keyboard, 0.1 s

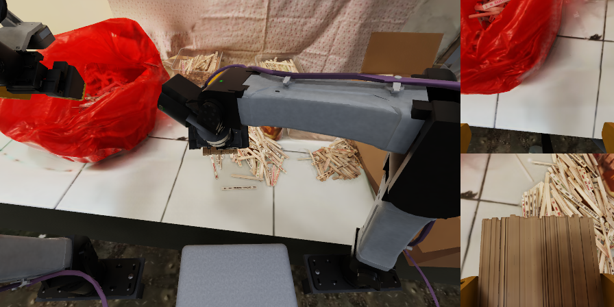R -14 380 359, 3 80 60, 100 -7 4, 85. L -340 246 339, 1 89 46, 100 -1 0, 93. Camera 548, 3 78 63, 100 -3 0

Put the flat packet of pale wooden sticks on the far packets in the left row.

R> d13 r3 w3 x41
